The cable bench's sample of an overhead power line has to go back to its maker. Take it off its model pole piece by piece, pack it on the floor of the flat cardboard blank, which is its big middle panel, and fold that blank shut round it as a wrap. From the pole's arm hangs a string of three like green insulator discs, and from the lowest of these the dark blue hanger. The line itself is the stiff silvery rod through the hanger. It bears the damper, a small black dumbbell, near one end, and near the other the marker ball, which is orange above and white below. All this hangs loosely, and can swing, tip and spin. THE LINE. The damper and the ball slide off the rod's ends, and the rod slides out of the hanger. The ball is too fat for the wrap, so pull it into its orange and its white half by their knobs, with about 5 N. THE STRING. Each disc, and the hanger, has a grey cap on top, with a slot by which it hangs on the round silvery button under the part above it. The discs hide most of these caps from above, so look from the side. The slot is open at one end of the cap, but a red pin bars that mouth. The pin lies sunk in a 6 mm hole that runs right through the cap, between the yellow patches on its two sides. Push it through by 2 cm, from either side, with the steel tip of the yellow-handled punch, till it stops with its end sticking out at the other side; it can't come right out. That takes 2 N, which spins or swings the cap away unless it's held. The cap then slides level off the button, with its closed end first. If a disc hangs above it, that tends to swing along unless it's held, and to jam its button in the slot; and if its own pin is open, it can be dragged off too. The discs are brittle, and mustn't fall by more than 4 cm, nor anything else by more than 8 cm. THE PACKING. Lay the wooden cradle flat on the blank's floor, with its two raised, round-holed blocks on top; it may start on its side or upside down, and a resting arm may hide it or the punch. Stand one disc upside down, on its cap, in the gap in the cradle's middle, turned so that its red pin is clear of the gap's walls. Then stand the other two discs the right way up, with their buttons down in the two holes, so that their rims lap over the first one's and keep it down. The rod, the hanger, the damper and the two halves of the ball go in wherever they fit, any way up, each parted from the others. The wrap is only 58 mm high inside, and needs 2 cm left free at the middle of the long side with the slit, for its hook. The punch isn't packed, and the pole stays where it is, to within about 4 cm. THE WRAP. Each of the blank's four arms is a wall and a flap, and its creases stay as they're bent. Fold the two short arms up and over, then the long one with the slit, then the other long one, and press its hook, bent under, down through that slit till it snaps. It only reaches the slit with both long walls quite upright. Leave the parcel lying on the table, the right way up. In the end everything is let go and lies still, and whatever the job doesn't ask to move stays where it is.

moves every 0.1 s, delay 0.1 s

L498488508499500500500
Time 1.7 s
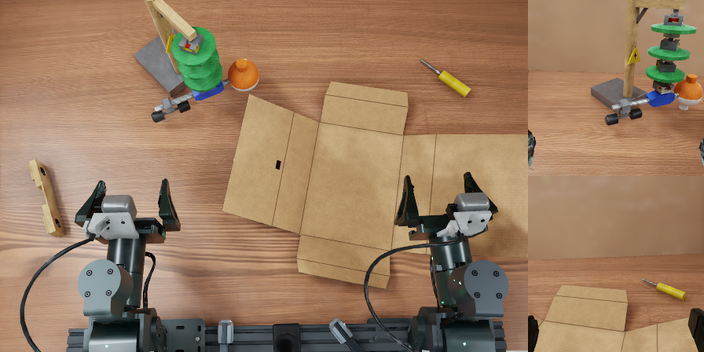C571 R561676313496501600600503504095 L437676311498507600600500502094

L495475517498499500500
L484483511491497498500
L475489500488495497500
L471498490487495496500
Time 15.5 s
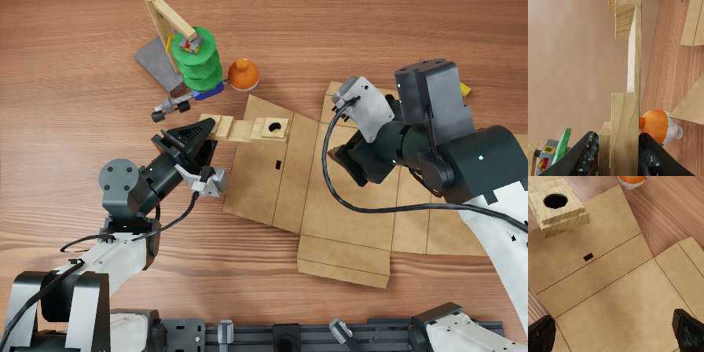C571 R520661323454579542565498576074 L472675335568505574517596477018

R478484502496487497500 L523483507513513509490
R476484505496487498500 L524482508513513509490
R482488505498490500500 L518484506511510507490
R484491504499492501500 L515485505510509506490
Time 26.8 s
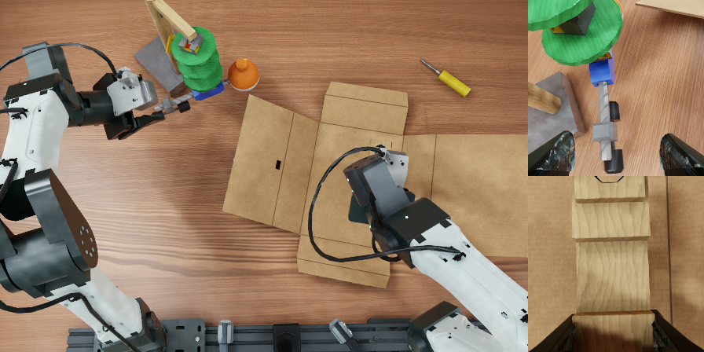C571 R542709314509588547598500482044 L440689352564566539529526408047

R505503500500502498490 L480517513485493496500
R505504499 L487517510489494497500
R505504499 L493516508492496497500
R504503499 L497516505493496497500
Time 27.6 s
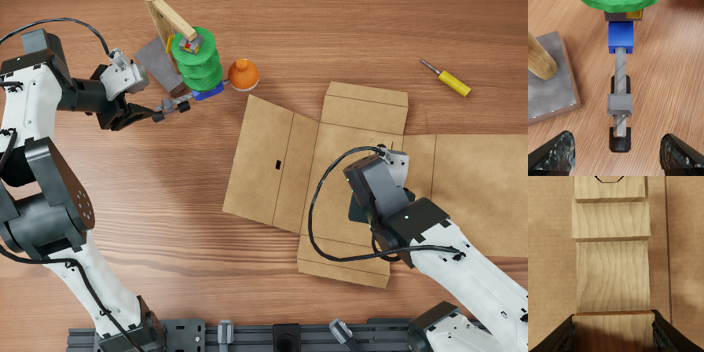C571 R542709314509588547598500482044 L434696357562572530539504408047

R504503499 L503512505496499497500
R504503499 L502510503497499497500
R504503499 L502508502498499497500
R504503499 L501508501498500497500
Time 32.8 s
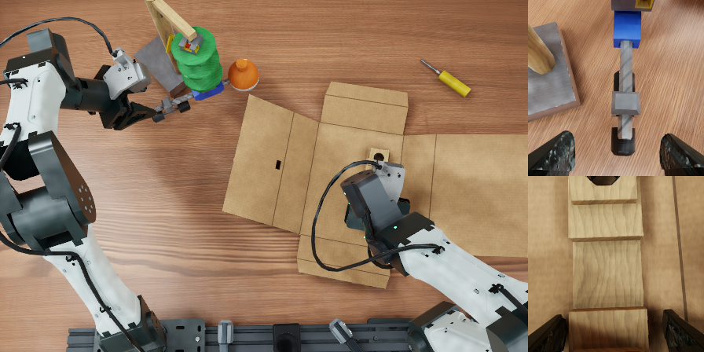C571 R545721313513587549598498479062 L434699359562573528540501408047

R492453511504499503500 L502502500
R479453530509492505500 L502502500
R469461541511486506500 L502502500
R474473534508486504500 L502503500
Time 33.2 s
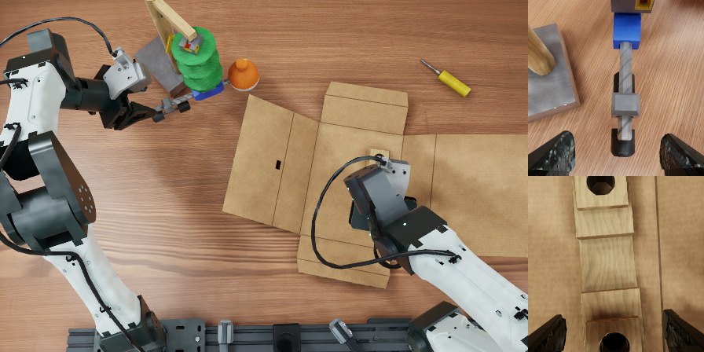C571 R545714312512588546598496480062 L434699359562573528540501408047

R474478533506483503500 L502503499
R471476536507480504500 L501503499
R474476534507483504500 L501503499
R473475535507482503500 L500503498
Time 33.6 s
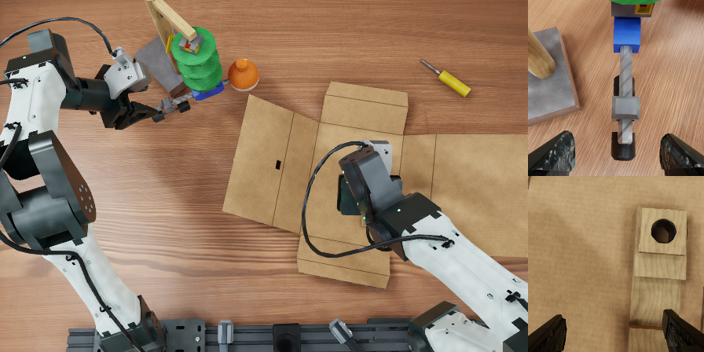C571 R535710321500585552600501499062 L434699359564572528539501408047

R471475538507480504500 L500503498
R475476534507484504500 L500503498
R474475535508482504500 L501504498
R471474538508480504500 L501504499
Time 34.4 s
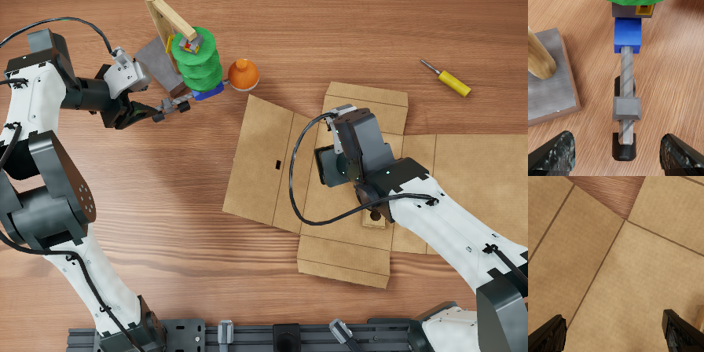C571 R521705336478582553594505532062 L434699359564572528539501408047

R473473535509481505500 L501503498
R471472538509480505500 L501503498
R476474534509483505500 L501503498
R474473534509482505500 L500503498
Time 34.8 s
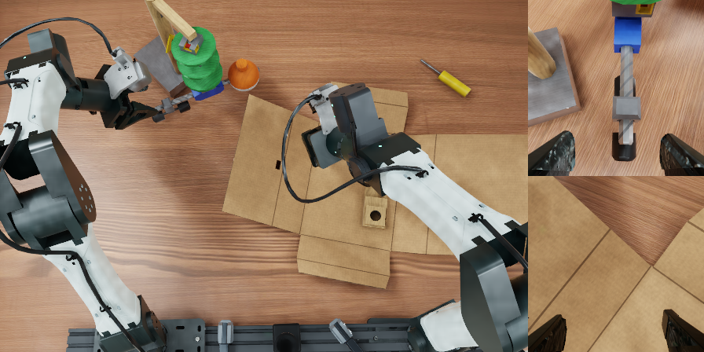C571 R514702344466579551587506549062 L434699359564572528539501408047

R472472536509480505500 L500503498
R476474533508483505500 L500503498
R476475532508481504494 L501503498
R474474534508479505494 L501503498
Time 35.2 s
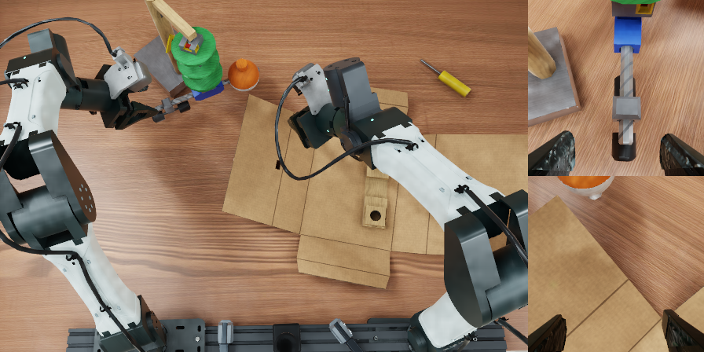C571 R506699352456576547577506563060 L434699359564572528539501408047

R477475531508483505500 L501503498
R476474531509481505500 L501502498
R474474532508479505500 L501502498
R478475530509483505500 L500502498
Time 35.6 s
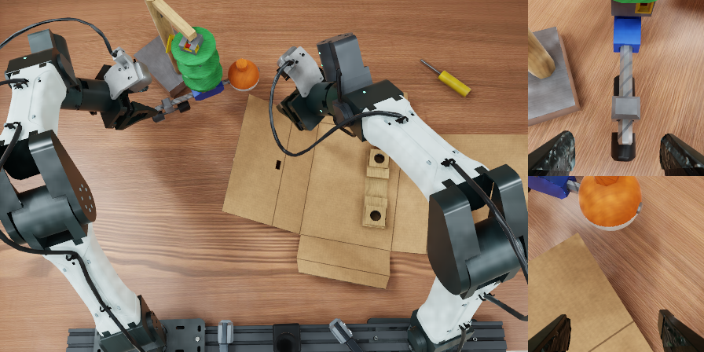C571 R499696360446574541565506576056 L434699359564572528539501408047

R479476529509483505495 L500502498
R480476527508483505495 L500502499
R479475530509483505500 L501501499
R486479522507488505500
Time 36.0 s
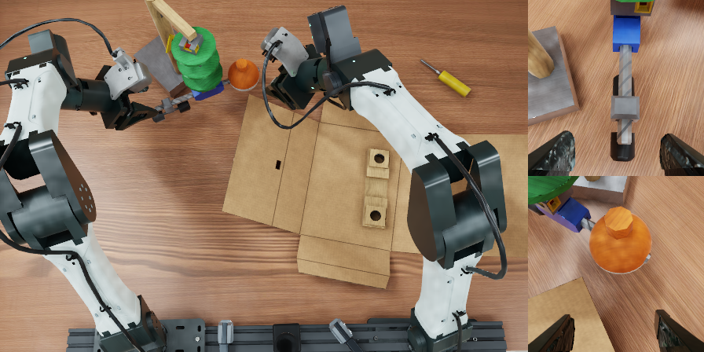C571 R492693367438571533552505586052 L434699359564572528539501408047

R487483518507491505500
R488487516506493504500
R488490515505494503500
R489491514504495503500
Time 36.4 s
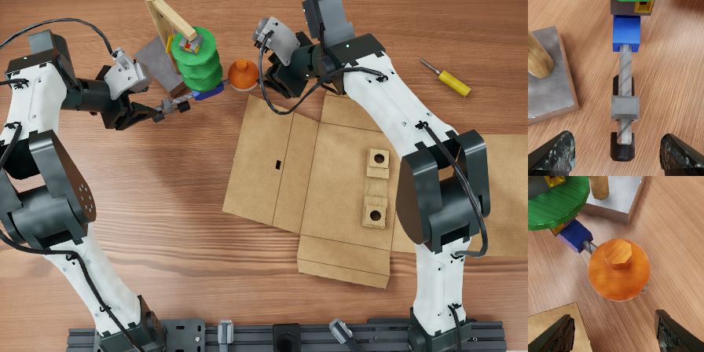C571 R488692371434569530544503590052 L434699359564572528539501408047

R490490513504496503500
R491489513504496504500
R490489512504496503500
R489490511504496503500
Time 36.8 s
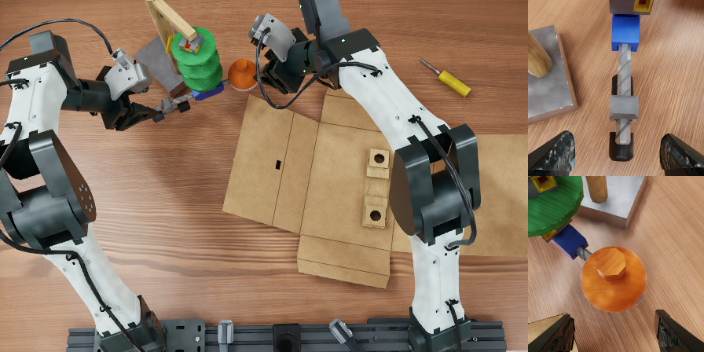C571 R486693373433568529542502591052 L435700359564572528540500408047

R491489509504496503500
R492488507503497503500
R493488505503497503500
R493487506503497503500
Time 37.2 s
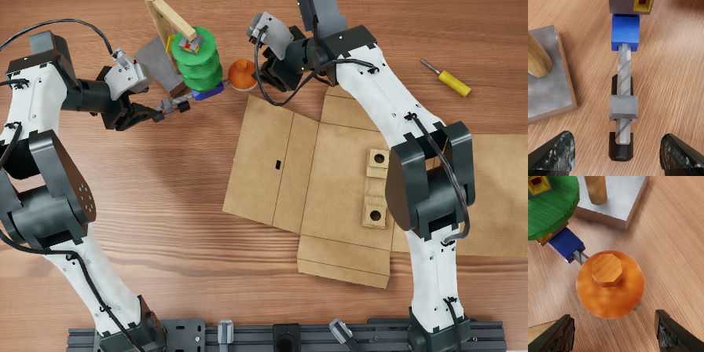C571 R486693374433568528541502591052 L435700359564572528540500408047

R494488505503498503500
R494488506504498503500
R494488505503498503500
R494488505504498503500
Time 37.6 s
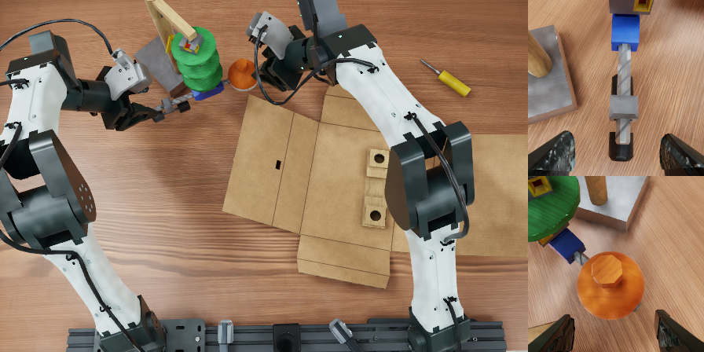C571 R485693374432568528540502591052 L435700359564572528540500408047

R494489505504498503500
R494489505503498503500
R495489504503498503500
R494489504503498503500
R495489504503498503500
R495489504503498503500
R495489504503498503500
R495489504503498503500
R495489504503498502500
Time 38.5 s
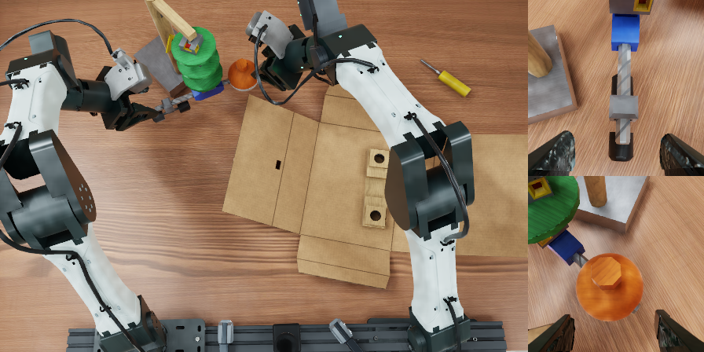C571 R485693375432568528540502591052 L435700359564572528540500408047

R495490504503498502500
R496492504502499502500
R497495503
R497495503
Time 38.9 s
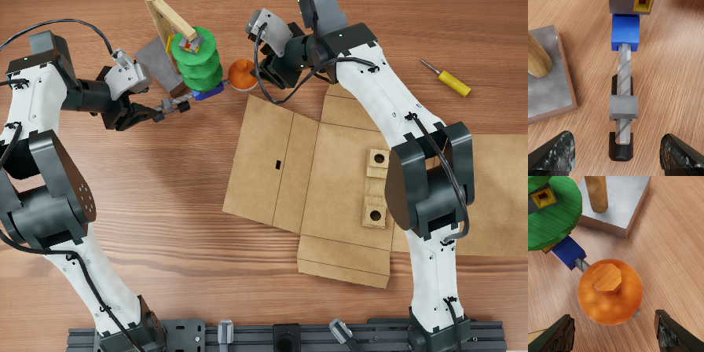C571 R485691375431567529540502592052 L435700359564572528540500408047

R497495503
R497495503
R497495503
R498496503
R498497502
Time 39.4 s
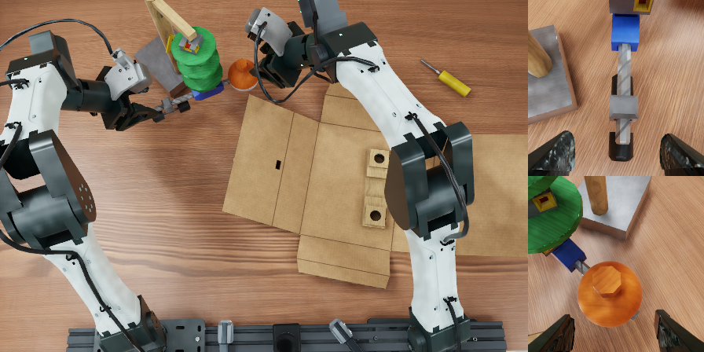C571 R485691375431566529539501592052 L435700359564572528540500408047

R498498502
R498498502
R498498502
R498498502
R498498501
R498498501
R499499501
R499499501
R499499501
R499499501
hold
R493504502 L505505501
R487509503 L510510503
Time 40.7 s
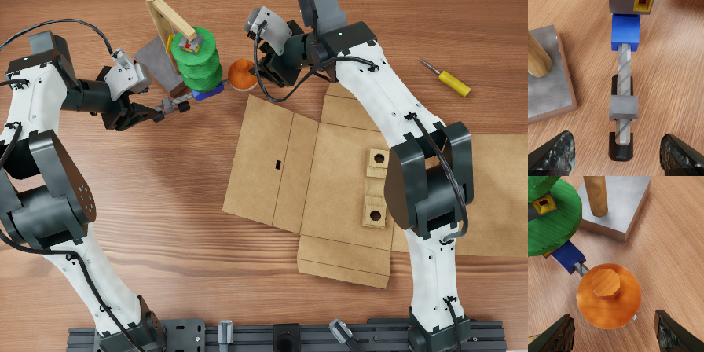C571 R484690376430566529539501592052 L434700359564572528540501408047

R483513504 L515513502
R483513502 L515512502
R487510503 L513510501
R493504504 L507506501
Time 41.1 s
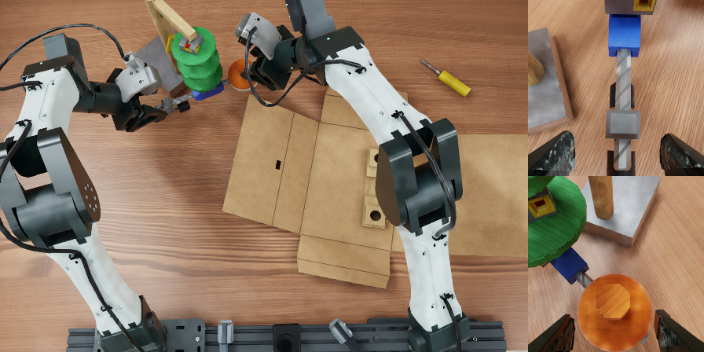C571 R479695376429565527537501593052 L438704360564571528539502408047

R495502505 L505506500
R495502506 L505506501
R494504505 L506507501
R493506504501502499500 L507507501
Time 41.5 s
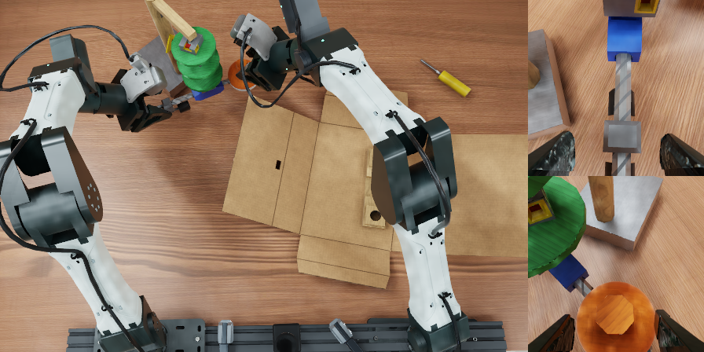C571 R477696376429565527537501593052 L440705361564571529540501408047

R493507504 L507508500498501500500
R495505504 L506508500
R497503503 L503507500
R499500504500503500500 L502507500
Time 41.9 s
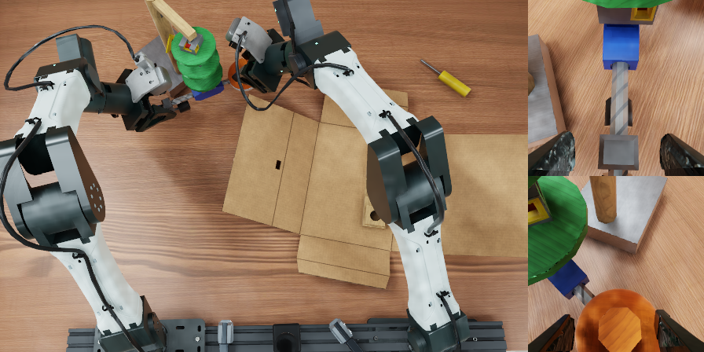C571 R475698377429565527536500593052 L442706361564571528539501408047

R499499504500503500500 L501507500
R500499503 L501507500
R500500503 L501507500
R500500503 L501506500
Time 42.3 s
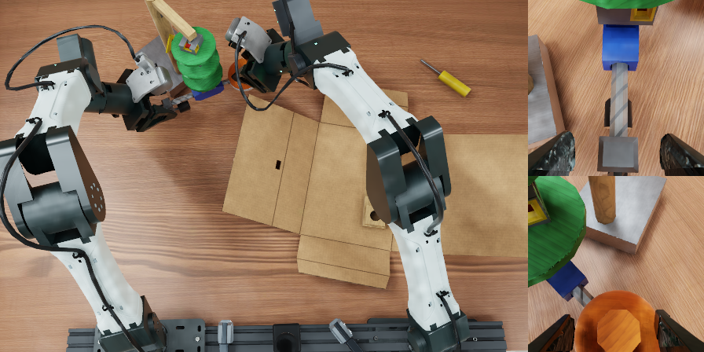C571 R475698377429565528537500593052 L442706361565571528539501408047

R500500503 L501507500
R500500502 L501507500
R500500503 L501506500
L501506500
L501506500
L501506500
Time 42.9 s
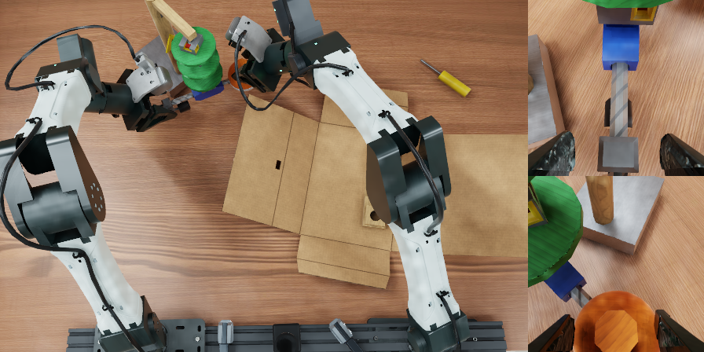C571 R475698377429565528537500593052 L442706361565571528539501408047

L501506500
L500505500
L499503500
hold
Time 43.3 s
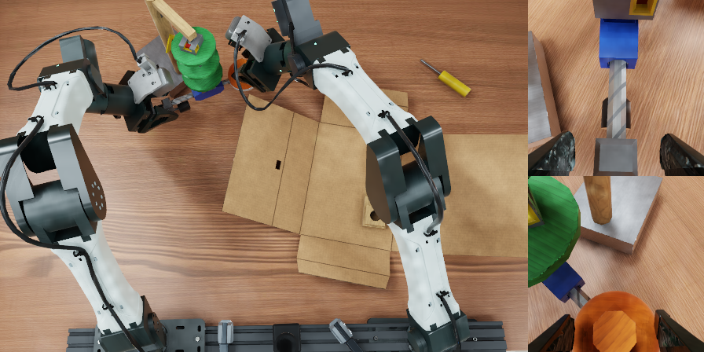C571 R475698377430565529538500592052 L443707361565571527539500408047

hold
hold
L499500501500500501460
L499500501500500501460
